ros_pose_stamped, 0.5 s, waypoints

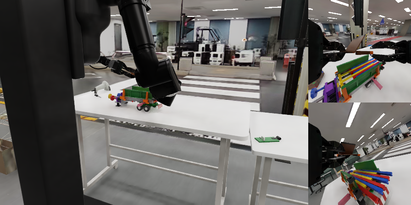R 440 -79 201, 69 72 -3, -34 29 -90, 19. L 523 25 200, 64 -63 -44, -35 28 -90, 5. Camera -728 -628 412, 89 37 -27, 39 -92 0
right_pose: {position: {x: 0.4401, y: -0.0789, z: 0.2007}, orientation: {x: -0.587, y: 0.411, z: -0.104, w: 0.690}}
right_gripper: {position: 0.0189}
left_pose: {position: {x: 0.5229, y: 0.0246, z: 0.1999}, orientation: {x: -0.345, y: 0.776, z: -0.491, w: 0.194}}
left_gripper: {position: 0.0046}

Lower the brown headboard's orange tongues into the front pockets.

right_pose: {position: {x: 0.4288, y: -0.0914, z: 0.2001}, orientation: {x: -0.588, y: 0.411, z: -0.104, w: 0.689}}
right_gripper: {position: 0.0200}
left_pose: {position: {x: 0.5228, y: 0.0246, z: 0.1997}, orientation: {x: -0.346, y: 0.776, z: -0.491, w: 0.194}}
left_gripper: {position: 0.0000}
